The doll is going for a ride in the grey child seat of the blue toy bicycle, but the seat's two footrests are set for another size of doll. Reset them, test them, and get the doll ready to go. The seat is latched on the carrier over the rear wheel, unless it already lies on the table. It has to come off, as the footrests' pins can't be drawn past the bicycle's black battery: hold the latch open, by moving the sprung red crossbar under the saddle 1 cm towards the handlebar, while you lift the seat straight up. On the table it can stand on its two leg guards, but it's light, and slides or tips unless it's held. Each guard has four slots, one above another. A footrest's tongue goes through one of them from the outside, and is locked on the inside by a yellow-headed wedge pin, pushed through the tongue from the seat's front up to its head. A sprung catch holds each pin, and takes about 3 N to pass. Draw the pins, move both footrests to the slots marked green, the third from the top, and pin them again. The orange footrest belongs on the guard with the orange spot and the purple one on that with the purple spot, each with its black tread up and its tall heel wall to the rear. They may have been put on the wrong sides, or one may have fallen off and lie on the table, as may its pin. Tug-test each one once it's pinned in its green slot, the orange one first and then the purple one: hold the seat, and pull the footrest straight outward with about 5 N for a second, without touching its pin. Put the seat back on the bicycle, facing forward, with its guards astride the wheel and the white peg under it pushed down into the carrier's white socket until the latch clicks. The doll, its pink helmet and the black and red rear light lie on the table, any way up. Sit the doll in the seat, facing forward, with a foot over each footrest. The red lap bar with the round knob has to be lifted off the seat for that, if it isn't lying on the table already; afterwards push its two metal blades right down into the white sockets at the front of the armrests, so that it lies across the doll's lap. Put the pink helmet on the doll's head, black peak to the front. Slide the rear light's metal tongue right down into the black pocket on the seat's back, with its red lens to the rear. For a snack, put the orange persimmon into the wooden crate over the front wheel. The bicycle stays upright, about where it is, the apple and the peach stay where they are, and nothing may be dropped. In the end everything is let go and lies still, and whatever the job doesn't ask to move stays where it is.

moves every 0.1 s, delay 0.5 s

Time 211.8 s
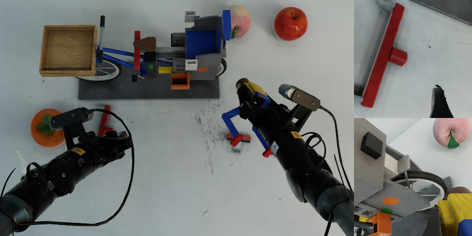C570 R536702335468543584573568493053 L471713317538577551585449513035

R460476484500493523490 L514466505492500477505
R458476487500493522490 L513464504493501477500
R468481491500494516490 L510472503495501482500
R468482494500494515490 L508472503496502483500
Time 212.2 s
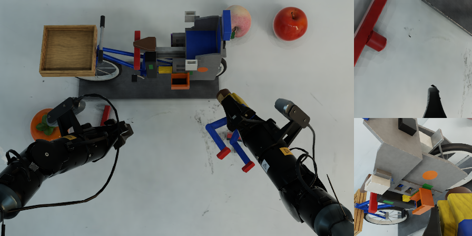C570 R526697328456535583554584493053 L474706318552573544571434526042

R469483496500495515490 L507472504497502484500
R468483497500495515490 L506471504497503485500
R477486497500496511490 L505479503498502489500
R482487498500497509490 L504483502498502490505
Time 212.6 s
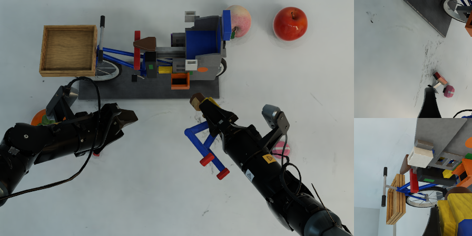C570 R514692324445526579537593495053 L477697320565564540555424533046

R484489498500497509490 L503486502498502491505
R484489498500497509490 L502485502498502491500
R485489497501497508490 L501486502498502492500
R488490497501497507490 L501488502498502492500
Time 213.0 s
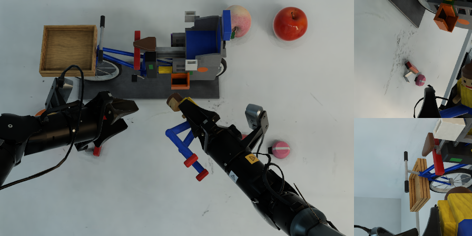C570 R503688322437519575524597495053 L479688321575554538543417535046

R489490498501498506490 L501489502498502493500
R490491498501498506490 L502490501499502493500
R490491498501498506490 L502490501499501494500
R491491499501498506490 L501490501499501494500
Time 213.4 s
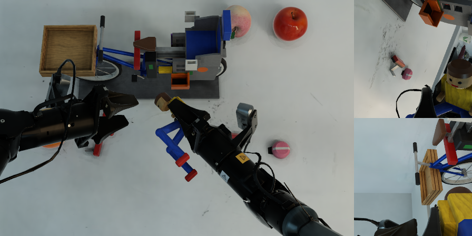C570 R499687322435516574518598494053 L480685321579550537537415536050

R493491500501499505490 L501492501499502496500
R496492500501499504490 L501494501499502496500
R498493500501500503490 L501495501499502497500
R499494500501500503490 L501497500
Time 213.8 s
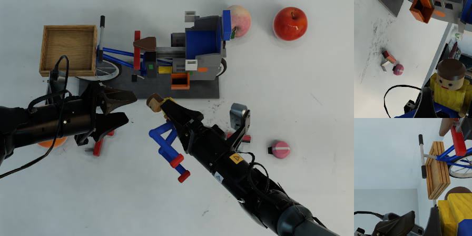C570 R496686321432514572514599494053 L480682322581546536532413538050

R498494500501500503490 L501497500
R499494500501500503490 L500497500
R499495501 L500498500
R499496501
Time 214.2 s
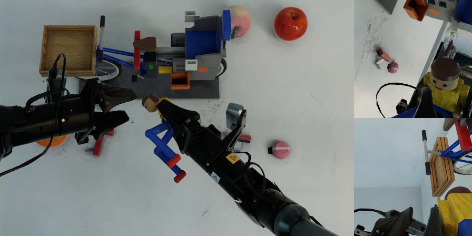C570 R494685321431513572512599494053 L480681322583544535530413538050

R500498501
hold
hold
hold
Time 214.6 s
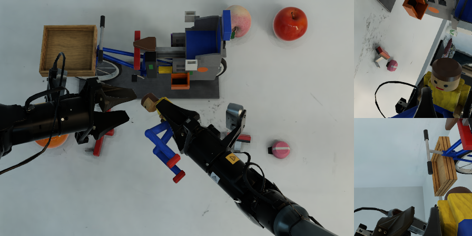C570 R494684321431511572510599494053 L480680322583543534530413538050

hold
L505503504501498501500
L510507507501496502500
L513509510501496502500
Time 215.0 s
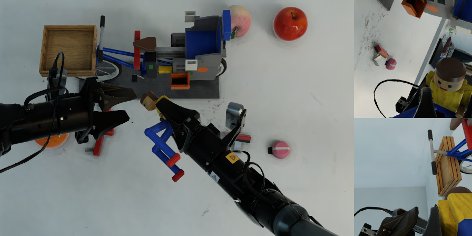C570 R494683321431510572509599495053 L480680322584543534529412539050

L514511510501496502500
L510508507501498502500
L508506506
L508505505
L508505505
L509504505
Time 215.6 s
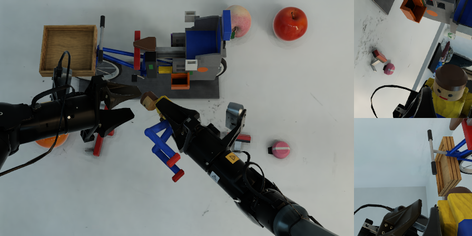C570 R494683321431510572509599495054 L483682324583543537528413540050

L509504505
L509504505
L507504504
L504503503
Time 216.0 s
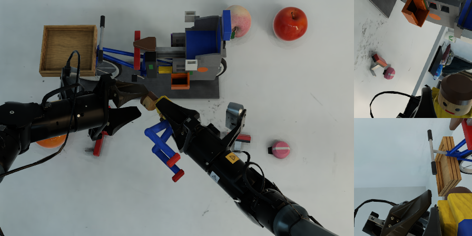C570 R494683321431510572509599495054 L486684326582543537528413540050

L502502501
L502501501
hold
hold
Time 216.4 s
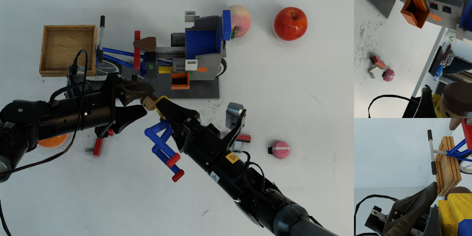C570 R494683321431510572509599495054 L488685327582543537528413540050

hold
L500500500501499500467
L500500500500499500467
L500500500500500500479
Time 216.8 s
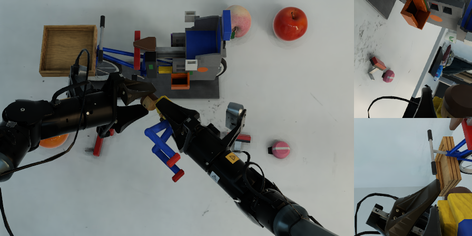C570 R494683321431510572509599495054 L488685327582543537528413540050

L500500499500500500488
L500500499500500500488
L500500499500500500488
hold
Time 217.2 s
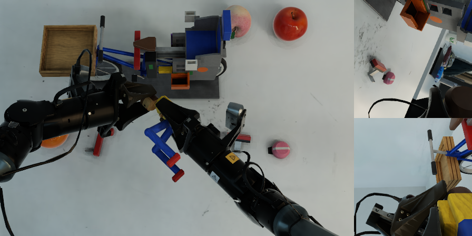C570 R494683321431510572509599495054 L489685327581544538529412539034

hold
hold
hold
R500500500500500500514
R500500499500500500508
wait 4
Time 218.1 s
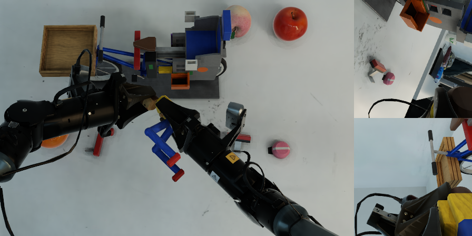C570 R494683321431510572509599495055 L489685327581544538529412539030

hold
R509500491
R518499483
R524497477
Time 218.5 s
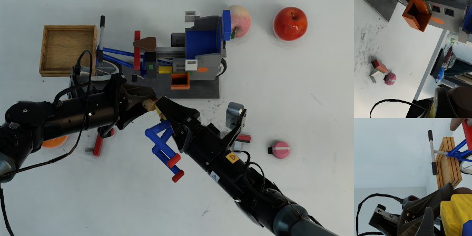C570 R494683321431510572509599495062 L489686327581544538529413539030

R527494475
R534492484501503499500 L502492502505502502490
R540491493502506498500 L504485505510504504490
R538492500502507498500 L505481506512505505490
R540494501501508496494 L505479506514506506490
R541496501501509495494 L505479506515506507490
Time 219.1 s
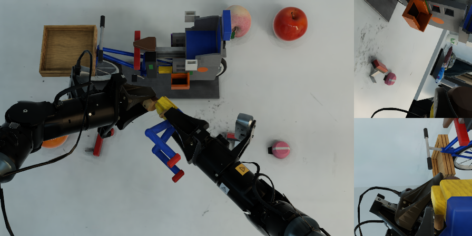C570 R500683314431511572509599494062 L489686327581544538529413539030

R539497501500508495500 L505481506514505507490
R540497501500509494490 L505480506515505507490
R542497501501509494490 L505480507516505508490
R539497500500509494495 L503481507515505507490
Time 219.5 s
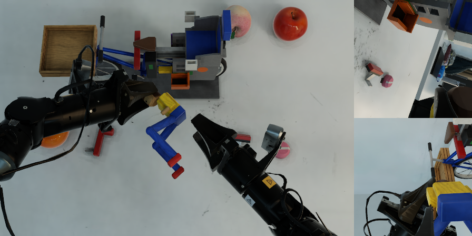C570 R511680312436509576509600496060 L490682329582543539532410531030

R540498499500509494489 L503480508515505507490
R541498498500510494490 L504479509516505508490
R539498498500510494495 L504481508515504507490
R540498498500511493493 L505482509515505508490
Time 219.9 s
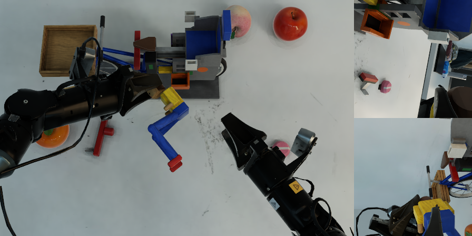C570 R524678312444510582512599496050 L492676330582541540538409515030

R542498498500511493493 L504483511515505508490
R539499498500511493500 L503485511514504508490
R540499497500511492500 L504487512514504508490
R542498497500512492500 L505488512514505508490
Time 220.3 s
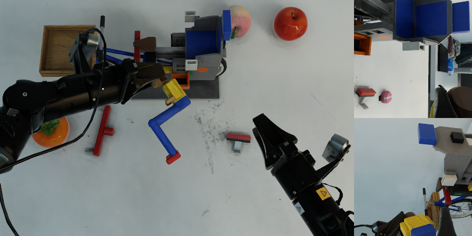C570 R539675311456511589517598496038 L493668332582539542544410496030

R539498497500511492500 L504490512513504508490
R525500498499507495500 L504488513514505509490
R512502499499504497500 L505485514516506510490
R505503499 L506483516519506511490
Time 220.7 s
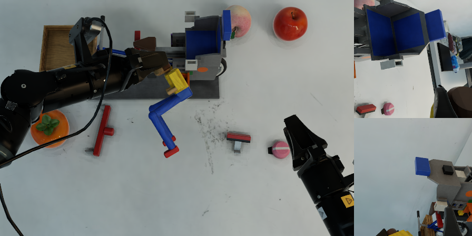C570 R551673311468512594523597495031 L495661335582536544549415479030

R503503499 L506482516520506512490
R503503499 L505484516520506512490
R503503499 L505485517519506512490
R502502499 L505487517519506513490
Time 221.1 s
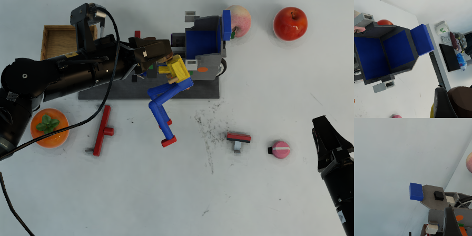C570 R560672310477513596527596494031 L496656338582535545552422465030

L505488518519505513490
L507490518520505512490
L508492518520505512490
L511496519520505512490
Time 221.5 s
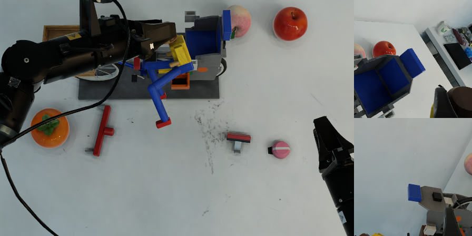C570 R561672310477514596528596493031 L498647343582533547556440443030

L513499520520505512490
L520508522520505511490
L526516524520506510490
L528525524518506508490
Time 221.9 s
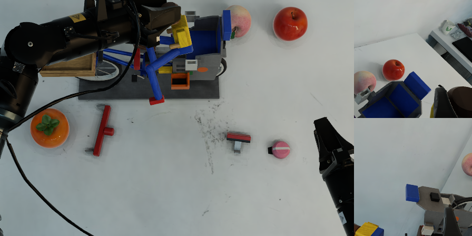C570 R561672309478514596529595493031 L500643348582532548558458430030

L528529524517504507490
L519532518511502503490
L511533513507500501490
L504523509503498500490
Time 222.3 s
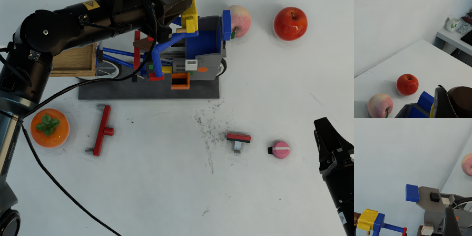C570 R561672309478514596529595493031 L506643353583529548554484417030

L501523508
L501522506
L501522505
L501515504
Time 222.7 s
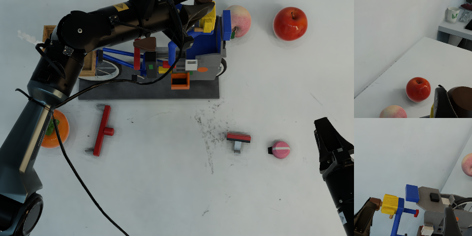C570 R561672309478514596529595493031 L514654357584527546548499413030

L501512504
L500511504
L500512503
L500512503
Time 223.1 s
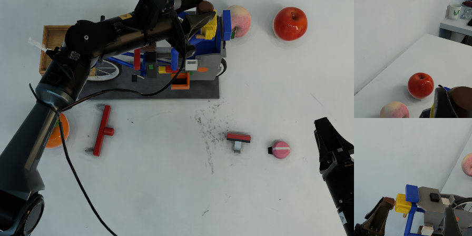C570 R561672309478514596529595493031 L515662358584527547549499413030

L501511503
L501510503
L501511503
L500509503
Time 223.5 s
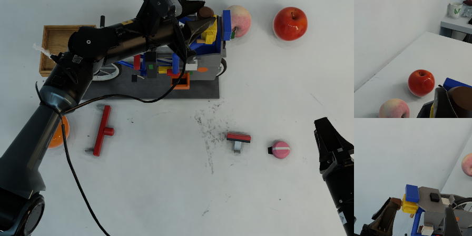C570 R561672309478514596529595493031 L515665358584527547549500413030

L500507504
L500506504
L500506504
L500506504
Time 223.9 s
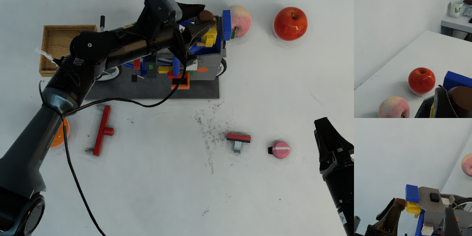C570 R561672309478514596529595493031 L515667358584526548549500413030

L500506503
L500505503
L500504502
L500502501
hold
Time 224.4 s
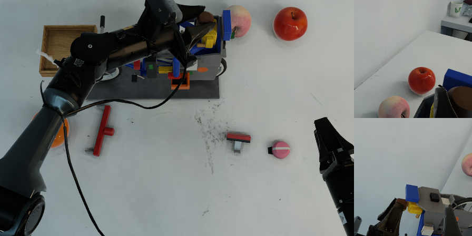C570 R561672309478514596529595493031 L515668358584526548550500413030

hold
hold
L501503499502501499490
L502507498502501498490
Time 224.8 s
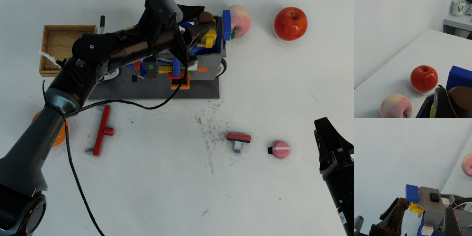C570 R561672309478514596529595493031 L515669359583527549551500414030

L502507498
L503507499
L504507500
L503507500
L502509500
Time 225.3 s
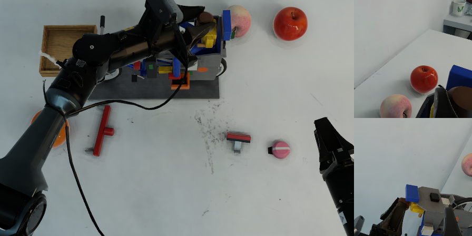C570 R561672309478514596529595493031 L515670359584526549550500414030

L501510499
L501507500
L501505500
L501502499
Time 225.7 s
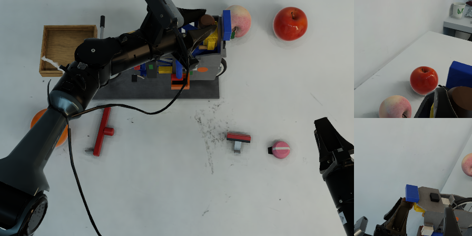C570 R561672309478514596529595493031 L516672359584524549551500414030

hold
hold
hold
hold
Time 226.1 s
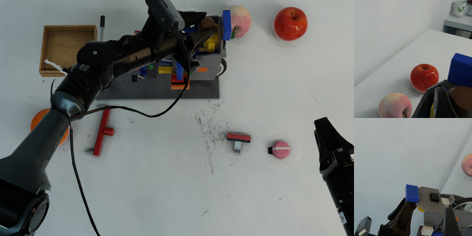C570 R561672309478514596529595493031 L516674359584524549551500414030

hold
L500501499500500500514
L500501499500500500508
L500501499500500500505
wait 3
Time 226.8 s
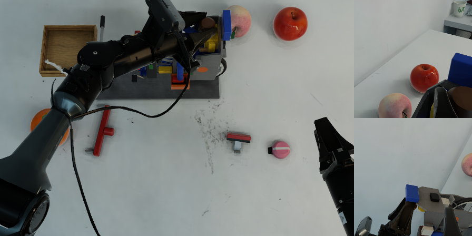C570 R561672309478514596529595493031 L516674359584524549551500414032

L494497497
L488495493
L483493490
L480491489
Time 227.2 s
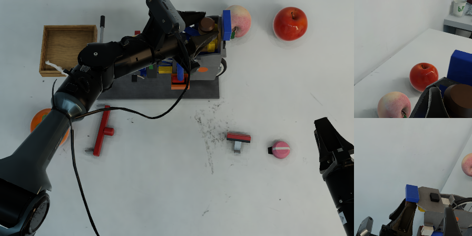C570 R561672309478514596529595492031 L516675359584524549551500414038

L475486483503501503500
L472483476504501507500
L471481473505501509500
L475495469503504514500
L480511466501506517500
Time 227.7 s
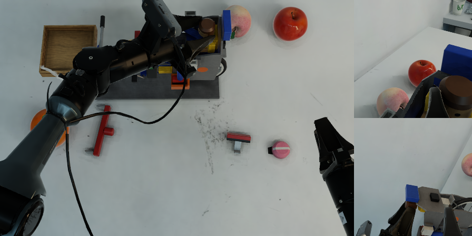C570 R561673309478514597529595493031 L513674356583525549551500414038

L487516474499505514500
L490524476497506515500
L491529476496506517500
L493525480496505514500
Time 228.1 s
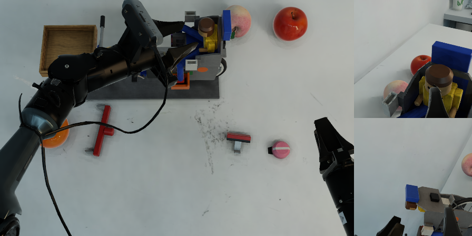C570 R561673309478514597529595492031 L504668348582529550550509414038

L492528479496506515495
L492531476495507517495
L494525480496506513500
L492528480496506515500
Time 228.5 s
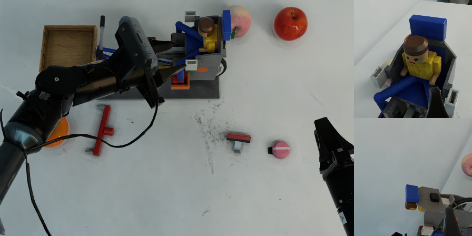C570 R561673309478514597529595492031 L500675340578543545542516411038

L489531479496507517500
L491525483496505514500
L487527482496505516500
L484530481496506518500
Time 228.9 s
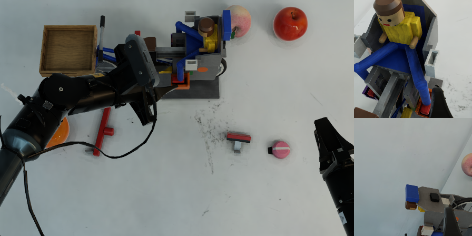C570 R561673309478514597529595492031 L498682334573556539535519408034

L479534480496506521495
L476536480495507523495
L473534482496506524500
L472532484496506524500
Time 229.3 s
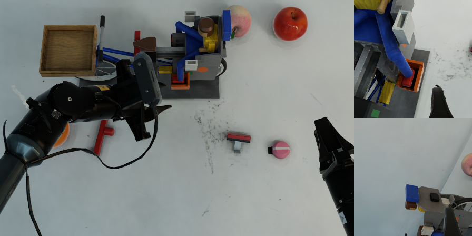C570 R561673309478514597529595492031 L495691329566568533526521406034

L470530488497505524500
L468529491497505524500
L467529495498505524500
L466529498497505525500
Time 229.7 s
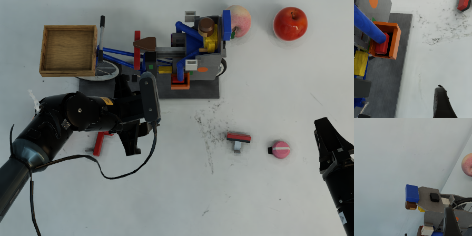C570 R561673309478514597529595492031 L488702322549584525512522403030

L468528502497504524500
L472524506497503521500
L477518509499503518500
L485510508499502512500
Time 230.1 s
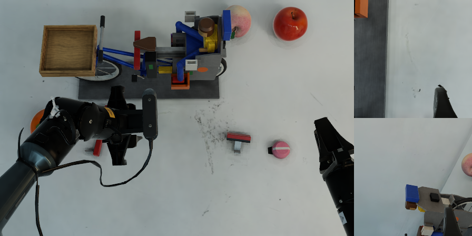C570 R561673309478514597529595492031 L480708319531592523502523403030

L488508507500501510500
L489507508500501509500
L489507508500501509500
L488507507499501509500
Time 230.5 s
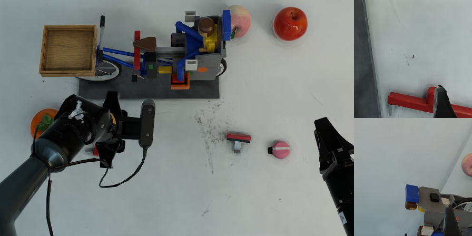C570 R561673309478514597529595492031 L471716319509598520491520402030

L489507507499500508500
L490507507500500508500
L490507507500500508500
L492505505500500506500
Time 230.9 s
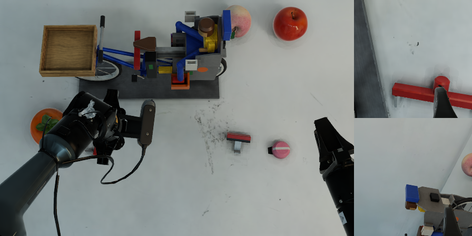C570 R561673309478514597529595492031 L468719322500598520487520403030

L494503504500500504500
L495502503
L496502503
L496502503
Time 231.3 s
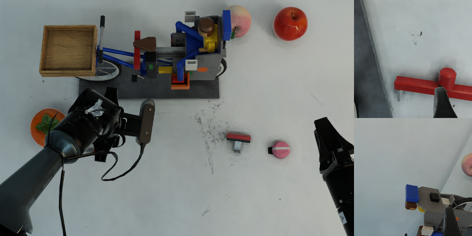C570 R561673309478514597529595492031 L465720323493598520485519403030

L496502503
L497501502
L498501501
hold
hold
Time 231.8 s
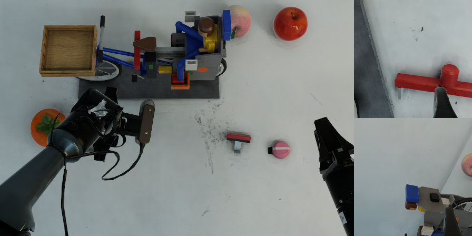C570 R561673309478514597529595492031 L464721324492598520484519403030

hold
hold
L499507501500501500494
L499514501499501500494
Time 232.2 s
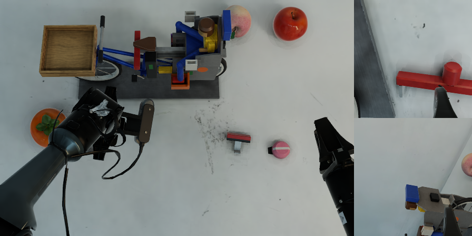C570 R561673309478514597529595492031 L464721324490597520484519403030

L499518501
L499520501
L499515501
L498513502
L497511502
L497511502
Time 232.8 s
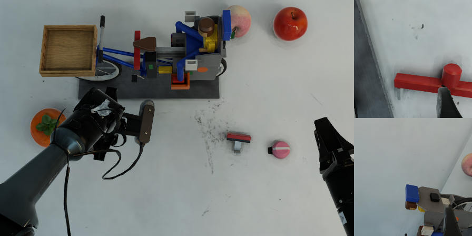C570 R561673309478514597529595492031 L464723324489598519484517403025

L497511502
L497511502
L497512502
L497509501
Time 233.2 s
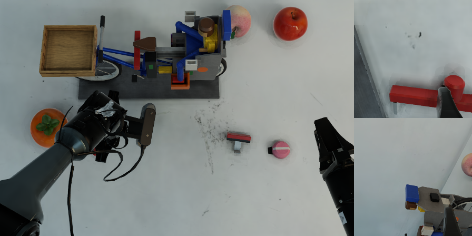C570 R561673309478514597529595492031 L464728324489598519483517403025

L497507501
L498504500
L498503500
L498503500
